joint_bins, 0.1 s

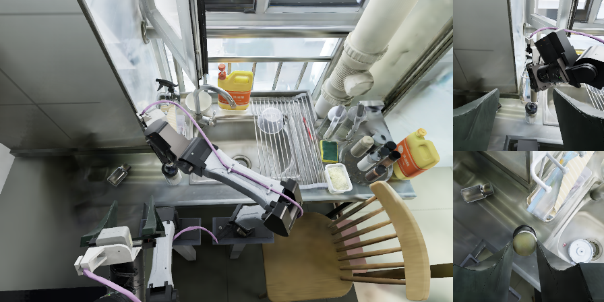R joints 59 69 71 -41 15 12, 204 130 255, 62 50 -61, 63 -78 0, 29. L joints 6 19 107 -78 0 0, -38 131 459, 98 11 18, 11 -99 0, 70. Camera -193 -47 962, 48 -3 -88, -3 -100 2

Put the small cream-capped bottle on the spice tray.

121 122 125 125 128 128 0 128 128 128 128 128 128 208
